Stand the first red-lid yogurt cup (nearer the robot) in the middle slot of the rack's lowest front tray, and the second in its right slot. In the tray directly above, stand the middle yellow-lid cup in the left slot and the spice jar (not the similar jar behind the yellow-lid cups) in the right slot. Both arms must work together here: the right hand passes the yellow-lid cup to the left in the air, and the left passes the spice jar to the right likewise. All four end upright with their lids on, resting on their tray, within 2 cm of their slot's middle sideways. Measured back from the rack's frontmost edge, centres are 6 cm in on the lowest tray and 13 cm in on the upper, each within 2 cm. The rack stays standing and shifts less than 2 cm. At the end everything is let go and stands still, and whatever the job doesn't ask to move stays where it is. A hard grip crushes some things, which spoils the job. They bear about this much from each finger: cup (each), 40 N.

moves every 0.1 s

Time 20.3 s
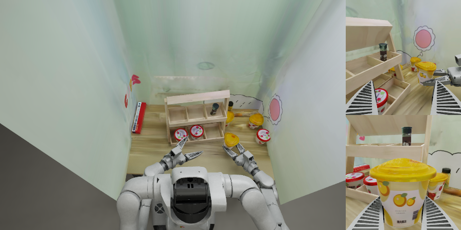C558 R579823394450525583586501552081e595764252 L523790377575527561563500422118e434767243

R438473499501474500500
R436472501501474500500
R439471503501475500500
R440471503501475500500e519506536
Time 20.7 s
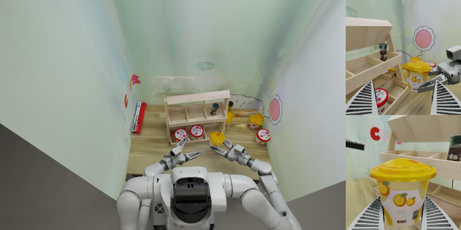C558 R554813392423525559562502579081e605763261 L523790377575527561563500422118e434767243

R450475503502479500500e514507535
R459477505502483500500
R472483504501488500500
R481486505501492500500
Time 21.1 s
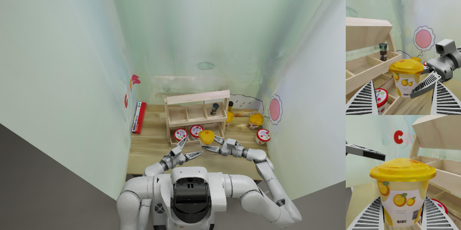C558 R539807392413525543544501590081e609765272 L523790377575527561563500422118e434767243

R491491504501496500500
R497494503
R499496502
R499497502
R499497502
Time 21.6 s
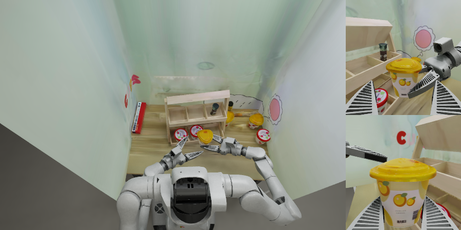C558 R537806392412525540541500591081e610765275 L523790377575527561563500422118e434767243

R500497501
R500498501
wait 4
L507502505500499500495
L514504511500499500495
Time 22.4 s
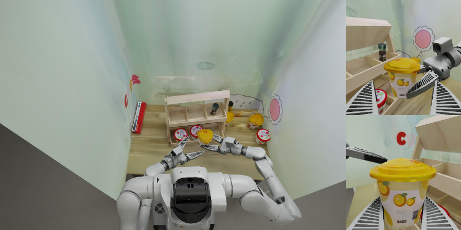C558 R537805393411524540541500591081e610765275 L526791378575527561563500422115e435768245

L521509521500499500494
L526511527500499501494
L527510529500499501495
L525508528
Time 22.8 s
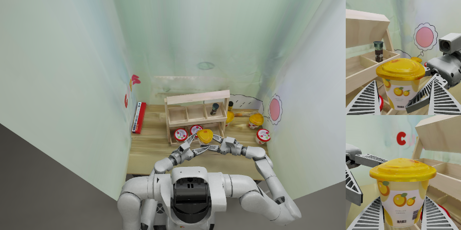C558 R537805393411524540541500591081e610765275 L536795386575528561563499423107e440776255

L518506522
L512504516
L506502510501499500495
L502501506500500500495
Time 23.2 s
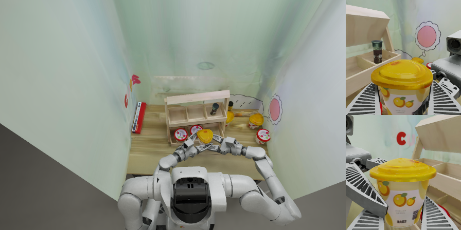C558 R537805393411524540541500591081e610765275 L541797391574527561564500423103e443779261

L501499503500500500494
L500500502500500500494
L500500501500500500494
L500499501500500500494
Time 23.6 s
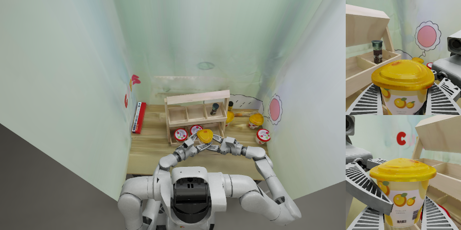C558 R537805393411524540541500591081e610765275 L541797392574527561563500423095e443779261

L500499501500500500494
L500499501500500500494
L500499501500500500495
R501499499500500500524 L500499500500500500495
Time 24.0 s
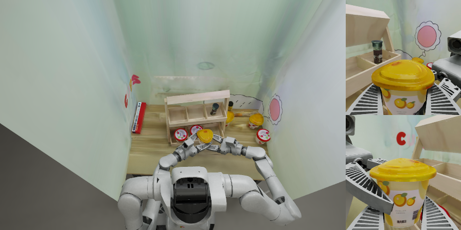C558 R537805393411524540541500591085e610765275 L541797392574528561563500423094e443779262

R501499499500500500524 L500499500501499500505
R510498494500500500515
R518496489
R535494480499500500509
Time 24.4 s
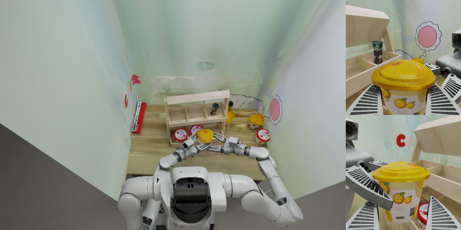C558 R543802391411523540541500591105e611763273 L541797392574527561564500423094e443779261

R548491472499500499508
R549499475499505499505 L491494503503497500500
R544506481499509500500 L482487505506494500500
R541515491499517501500e492488467 L465474510511488499500
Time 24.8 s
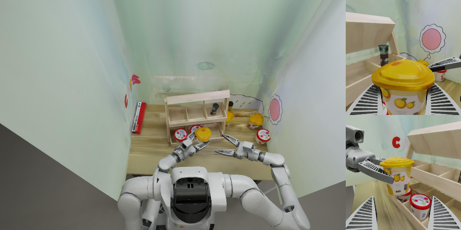C558 R562800385416523548550499587111e611759264 L535793394570523568569505428094e443777257

R540521500500523501500e483492462 L452465512515484498500
R540525501500526500500 L446461513517482498500
R541525502501527500500 L447460513517482498500
R542524503501528501500 L452470523517481496500
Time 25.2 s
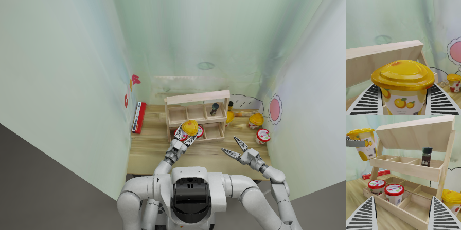C558 R579808388439522576578498563111e601758250 L514777401550503587585518451094e442772248

R541524503501528501500 L456480534516481495500
R540524503501527501500 L466491543514484495500
R540523503501527501500 L473495547513486495500
R541523505502528501500 L484500544509490496500
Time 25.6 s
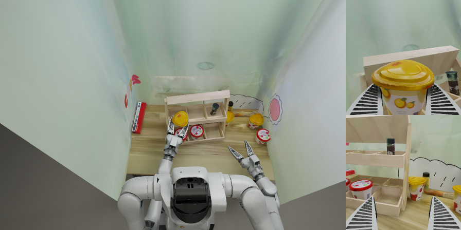C558 R596818391472520594596498529111e586761244 L500775417529484594595519474094e447777257

R541521506502528500500 L491502540506494497500
R541521506502528500500 L495510533503495498500e501514536
R541521506502528501500 L496517527501496498500e499511532
R541522507502528501500 L498520520497496497500
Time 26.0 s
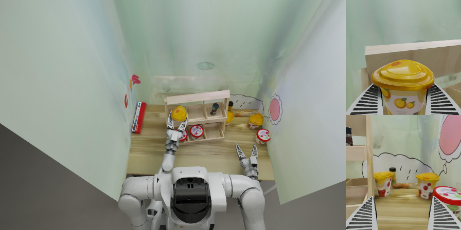C558 R614826393511517598599498489111e570768246 L498781429522481596597517481094e449782270

R541521507502528501500 L497521517494494496500
R539521507502527501500 L498517512490494496500
R520514505501515501500e475514524 L499509506493497498500e496501502
R519514506501515501500 L498505503493497498500e493501501
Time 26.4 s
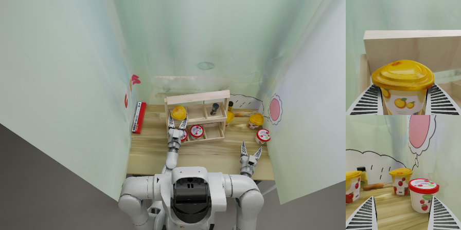C558 R627833396540515590591499460111e558775256 L498787433515490598598511486094e452783271

R516511502500511500500e486509520 L497506503495498499500e491501503
R515510504501512501500 L498503503493497498500
R510507502500508500500e493505514 L498503502495498499500e496500501
R513507504501510500500 L497503502493497498500
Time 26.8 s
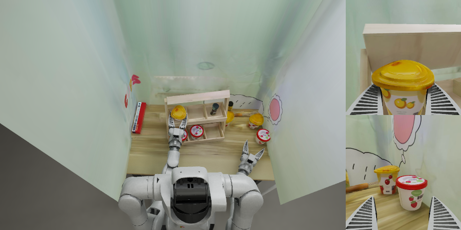C558 R633836396552515584585500448111e553778263 L498788433512497599599508488094e451783272

R509506502501507500500e496505514 L497504502495498499500e495501503
R507504504501505500500 L498502503493498498500
R503502502e499502506 L498502502495499500500e496501504
Re499501503 Le491502506
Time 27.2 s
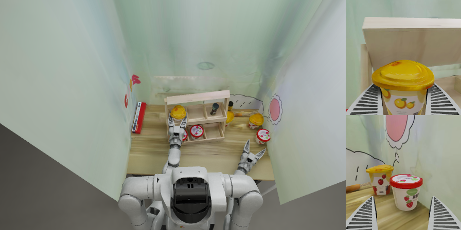C558 R636838397558515580581501441111e552780268 L497789434510505599599505490094e451783272

R504502500500503500500 L499502502495498499500
R504503500500503500500e498502506 L499502503495498499500e498502506
L499501504493498498500
Re501500499 L498501503495499499500e497502507
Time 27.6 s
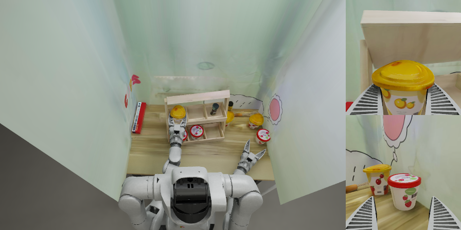C558 R637839397560515578579501439111e551780270 L497791435508512599600504492094e450784274

L499501503494498499500
L499506505493499500500
L499506507493499499500
L499503505497500499500
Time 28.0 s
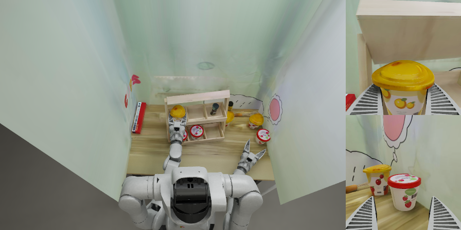C558 R637839398560515578579501439111e552780269 L497793437506521598600502493094e452784278

L500500503
hold
hold
hold
L501500500500500499514
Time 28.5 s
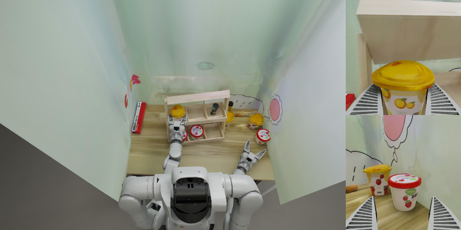C558 R637839398560515578579501439111e552780270 L497793437506521598600501493095e453784278

L501501500500500500514
R502501505500504500500 L500499491500500500510
R505502511500507500500 L499496481
R508503522500511500500 L496492466
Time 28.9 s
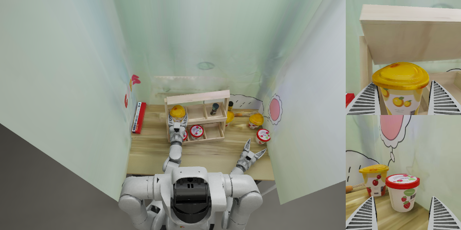C558 R639839399566514574574500433111e550782275 L497791432507520598600500493106e452783273

R512504528500514500500e497510546 L494490456
R515504530501516501495e500508554 L493492447499499501514
R519502530501516500495 L492494442499499501514
R518500527501514500494 L493497447499500501508
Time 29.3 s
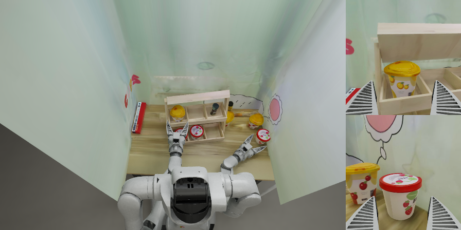C558 R644842407579515559560499420106e549784292 L496786415506520598600500493118e448778258

R518498524501513501500 L494498454
R514499517501510501500 L496499467
R510498514502507500500 L497500477
R507498508501504500495 L497500489
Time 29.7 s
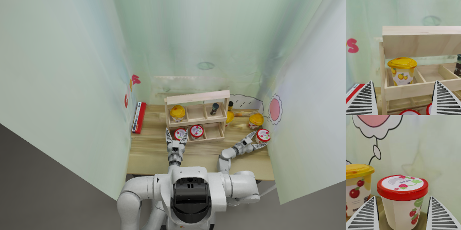C558 R650843413587515547548500412102e549783310 L495785401507521598600501493119e442771246

R505496506501501500495 L498500496
R503498502500500500494 L498500499
R502498502500500500494 L498500499
R502498502501500500494 L498500499
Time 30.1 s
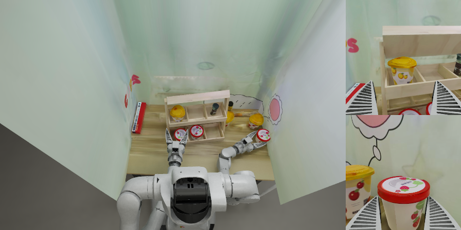C558 R650843414587515547547500412093e550783311 L495785401507521597600501493119e442771246

R502498502501500500494 L498500499
R501498502501500500494
R501498502500500500494
R500499502500500500494
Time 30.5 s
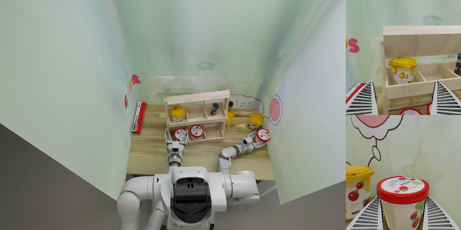C558 R651843414587515547547500412086e550783312 L495785400507521598600501493119e442770246

R500499501500500500494
R500498501501500500495
R500498501501500500507
R496490501500496500505
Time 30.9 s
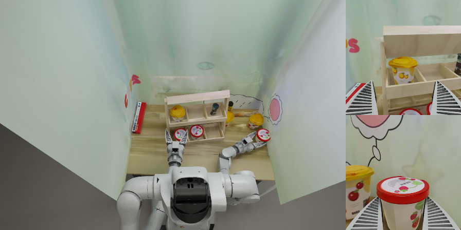C558 R651843414587515546547500412086e550783312 L495785400507521598600501493119e442770246

R491481501500492500500
R477466498501484499500
R500500500500500500500
R500500500500500500500
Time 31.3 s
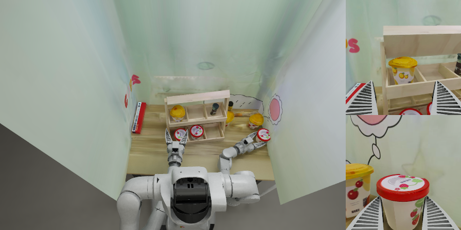C558 R651843414586516547548500412084e550783310 L495785400507521598600501493119e442770246

R497498501500497501505
R498501499
R498501499
hold
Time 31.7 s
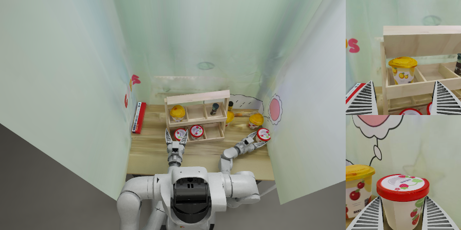C558 R651843414585517550550500414084e550784307 L495785400507521598600501493119e442770246

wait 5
R499499499
R497498499
R497497498
R497496498
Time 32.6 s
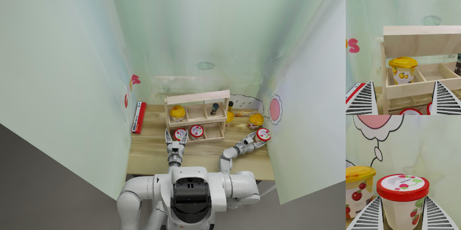C558 R650841414585517550550501414084e549784306 L495785400507521598600501493119e442770246

R496497498
R496497498
R497497498
R497497498
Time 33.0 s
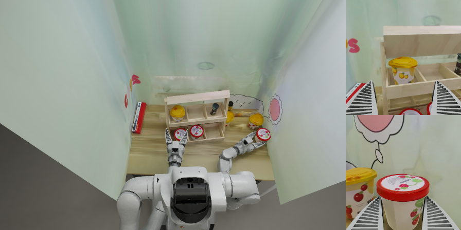C558 R648840413585517550550501414084e548784304 L495785400507521598600501493119e442770246

R496497498
R497498499
R497498498
R497497498
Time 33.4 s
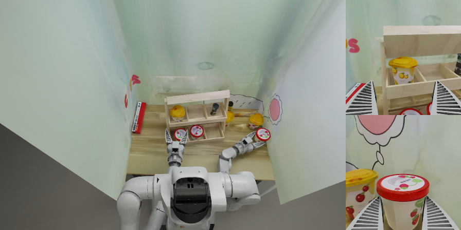C558 R647839413585517550550501414084e547784303 L495785400507521598600501493119e442770246

R496497498
R497498499
R497497499
R497497498
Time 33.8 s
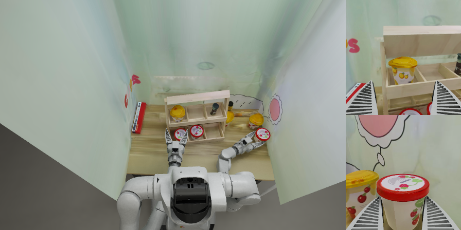C558 R646837412585517550550501414084e546784301 L495785400507521598600501493119e442770246

R496497498
R497498498
R498499499
hold
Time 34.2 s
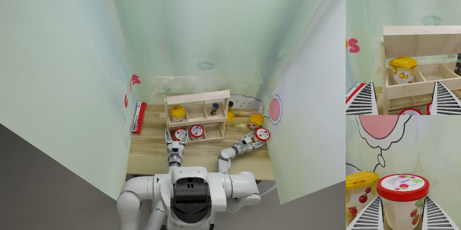C558 R645837411585517550550501414084e545783299 L495785400507521598600501493119e442770246

hold
hold
R491494497499497499500
R483487494499494499500
R470484489500486499500
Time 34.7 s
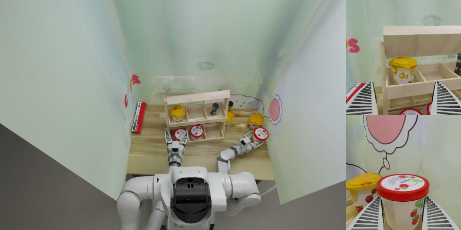C558 R640832411581516556557500418084e545783291 L495785400507521598600501493119e442770246

R460483486500478499500
R460490482499474499500e523489420
R464495482498473499500e533485428
R464495487499473499500
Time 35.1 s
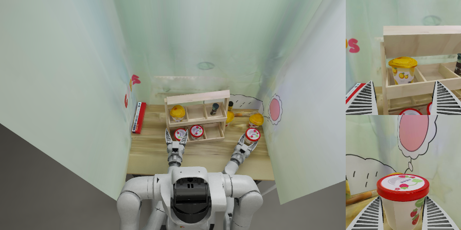C558 R623828407556516581582500443084e553779265 L495785400507521598600501493119e442770246

R460495490500473500500
R451496495500473500500
R445496499500473499500
R437497506500474499500
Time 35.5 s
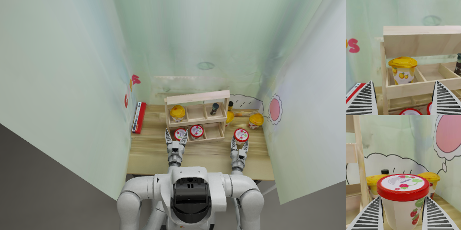C558 R602827406522516596598500478084e564773252 L495785400507521598600501493119e442770246

R432498509500474500500
R433497514500476500500
R436497517501478500500
R448498532500485500500
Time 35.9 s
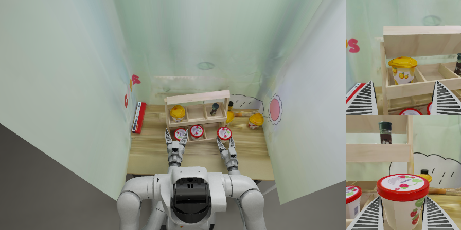C558 R575828411490517598599500510084e572773253 L495785400507521598600501493119e442770246

R461498544499492500500
R473498545499497499500
R482498540499499499500
R492509526
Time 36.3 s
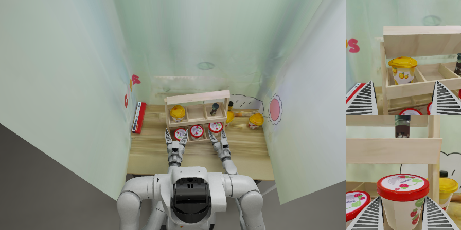C558 R564829424485520597599499515084e572778262 L495785400507521598600501493119e442770246

R497519514e489509520
R499525506e488508518
R499524504
R500520504
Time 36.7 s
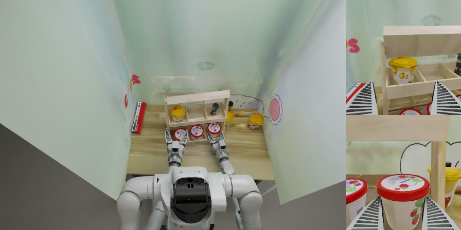C558 R563840426485521597599499515084e568781269 L495785400507521598600501493119e442770246

R500516504
R500506504
R499500503
hold
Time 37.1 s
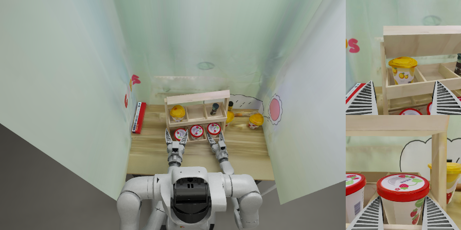C558 R563843427486520597599499515084e567782272 L495785400507521598600501493119e442770246

hold
R500499500500500501514
R500499500500500501511
R501496490500500500507
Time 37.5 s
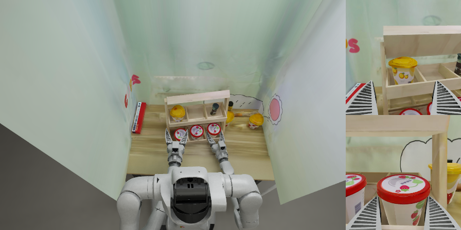C558 R563843427485520597599499515093e567782272 L495785400507521598600501493119e442770246

R503494481
R506492465
R508489455
R508488447500501501526
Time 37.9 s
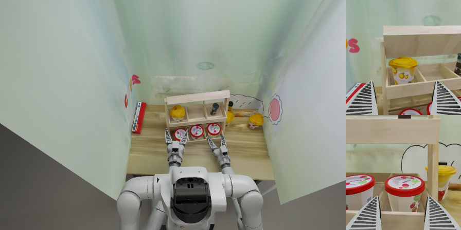C558 R564838413485519597599499515099e569777259 L495785400506521598600501493119e442770246

R509487444500501501526
R509489448499500500514
R507491454
R505493467
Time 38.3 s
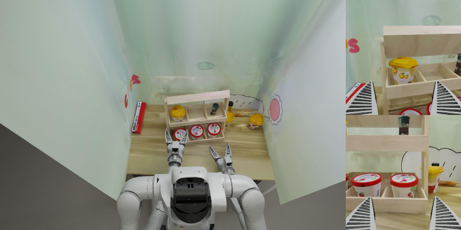C558 R567833395485520597599499515118e571768245 L495785400506521598600501493119e442770246

R504495476
R503497488
R503499496
R503499500
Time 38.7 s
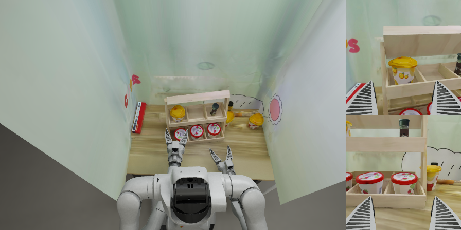C558 R567833391485520597599499516118e571765242 L495785400506521598600501493119e442770246

R503498500
R502498500
R502499500
hold
hold
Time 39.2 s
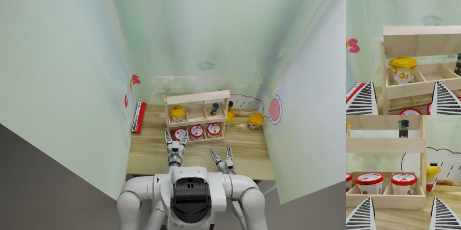C558 R568832391485520597599500515118e571765242 L495785400506521598600501493119e442770246

hold
hold
hold
hold
